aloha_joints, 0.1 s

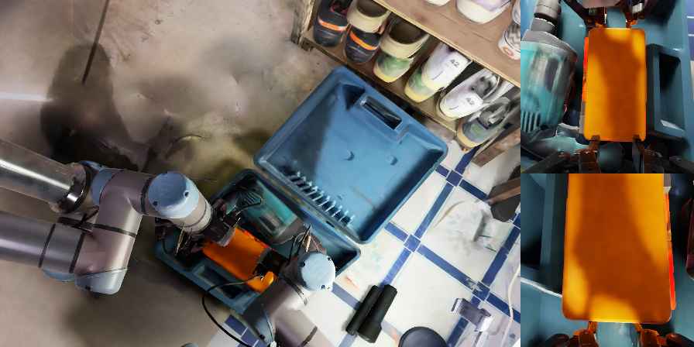R joints 88 -94 143 -129 -83 79, 288 -108 26, -16 11 -98, 97 17 -14, 37. L joints 32 -119 143 -122 -93 203, 256 82 132, 3 -14 -99, -99 -17 -1, 37. Camera 232 -101 1129, 20 20 -96, 70 -71 0
[0.563, -2.069, 2.499, -2.137, -1.621, 3.546, 0.43, 1.531, -1.647, 2.492, -2.249, -1.457, 1.370, 0.42]

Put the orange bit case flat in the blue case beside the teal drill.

[0.563, -2.069, 2.499, -2.138, -1.621, 3.546, 0.42, 1.522, -1.702, 2.464, -2.167, -1.457, 1.362, 0.42]
